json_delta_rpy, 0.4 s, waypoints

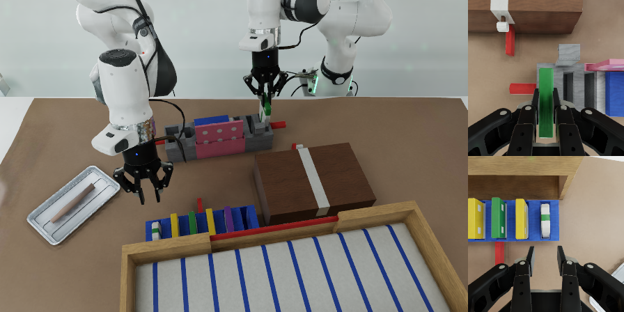R 656 -214 161, 37 5 -93, 16 -99 1, 35. L 327 92 166, 37 7 -93, 18 -98 0, 17. Camera 1060 -13 860, -60 1 -80, 1 100 0

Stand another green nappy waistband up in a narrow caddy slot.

{"right": {"position": {"x": 47.4, "y": 7.4, "z": -33.7}, "rotation": {"roll": 0.5, "pitch": 0.2, "yaw": 0.2}, "grip": 0.39}, "left": {"position": {"x": 0.0, "y": 0.2, "z": -6.7}, "rotation": {"roll": 0.3, "pitch": 0.0, "yaw": 0.0}, "grip": 0.00}}
